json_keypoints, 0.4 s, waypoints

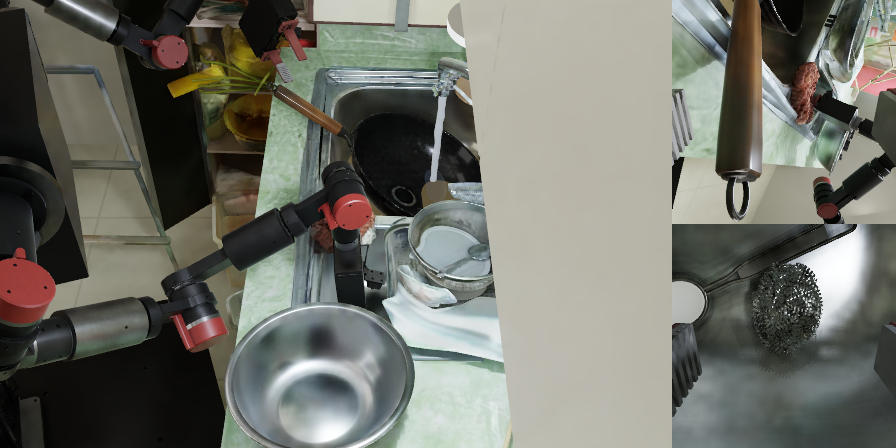R 485 -217 -60, 7 -9 -99, -28 -96 7, 65. L 527 291 91, 21 -86 -46, 30 -39 87, 70. Camera 182 -1050 1076, 21 66 -72, 95 -31 0
{"right": {"points": [477.3, -206.0, 59.7, 497.4, -175.9, -62.3, 473.6, -257.2, -56.7]}, "left": {"points": [502.1, 394.9, 146.2, 540.7, 273.9, 130.0, 513.5, 308.7, 52.1]}}

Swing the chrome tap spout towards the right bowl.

{"right": {"points": [468.7, -195.5, 160.7, 489.6, -165.9, 38.7, 466.4, -247.3, 44.5]}, "left": {"points": [533.2, 357.8, 192.7, 578.6, 240.8, 166.9, 584.5, 293.4, 94.6]}}
